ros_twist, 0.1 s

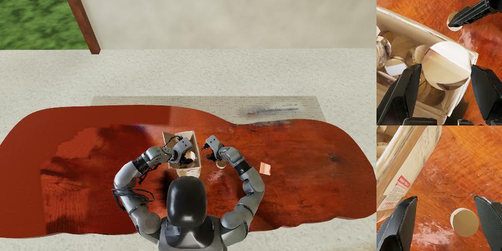R 383 -98 134, 46 35 -82, 62 -78 2, 55. L 328 16 200, 33 -58 -75, -83 -55 6, 49. Camera -127 -7 1117, 57 2 -82, 2 -100 -2

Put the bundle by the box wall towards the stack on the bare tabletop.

right_twist: {linear: {x: 0.004, y: 0.008, z: 0.014}, angular: {x: 0.00, y: -0.02, z: 0.08}}
right_gripper: {position: 0.054}
left_twist: {linear: {x: -0.038, y: -0.009, z: 0.002}, angular: {x: -0.04, y: -0.12, z: -0.08}}
left_gripper: {position: 0.042}
